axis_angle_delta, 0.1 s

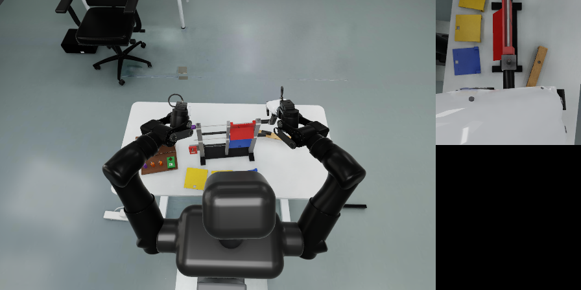R 504 -172 326, 0 33 -95, 99 11 4, 31, tips -54 112 197, -55 179 187, -64 128 153, -84 130 144, -104 131 134. L 465 182 326, -3 -27 -96, 99 11 -6, 41, tips 39 120 193, 43 186 194, 56 130 159, 76 134 150, 96 137 141. Camera -93 30 1190, 47 2 -88, 3 -100 -1

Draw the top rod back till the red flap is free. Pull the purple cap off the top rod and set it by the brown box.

right position: 0.0 0.2 -0.2; rotation: 0.36 -0.59 0.73 0.2; gripper: 3.7; thumb: 0.0 0.0 0.0; index: 0.0 0.0 0.0
left position: 0.0 0.0 -0.2; gripper: 3.8; thumb: 0.0 -0.1 0.0; index: 0.0 0.0 0.0
